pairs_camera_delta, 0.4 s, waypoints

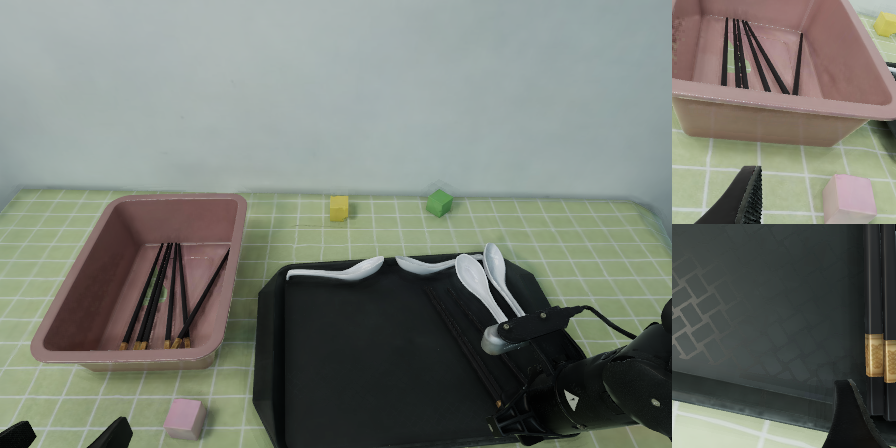R 218 221 493, -10 50 86, 94 -23 25, 35. L -239 188 372, 16 -35 92, 97 -13 -22, 100. Camera 538, 0 -73 -69

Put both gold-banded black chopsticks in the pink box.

R: position x=-3 y=+10 z=+30 rotation rx=+1.7 ry=-0.9 rz=-0.1 grip=-1
